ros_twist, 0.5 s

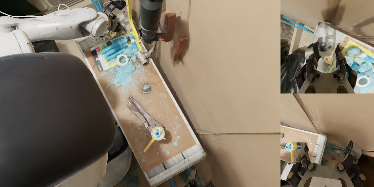R 353 -336 204, 79 24 -57, 28 -96 -2, 121. L 346 439 21, 45 22 -87, 44 -90 0, 49. Camera 213 -76 1070, 8 15 -99, 90 -45 0

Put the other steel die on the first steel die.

right_twist: {linear: {x: 0.000, y: 0.000, z: 0.000}, angular: {x: 0.00, y: 0.00, z: 0.00}}
right_gripper: {position: 0.121}
left_twist: {linear: {x: -0.156, y: -0.103, z: 0.081}, angular: {x: 0.00, y: 0.00, z: -0.54}}
left_gripper: {position: 0.033}
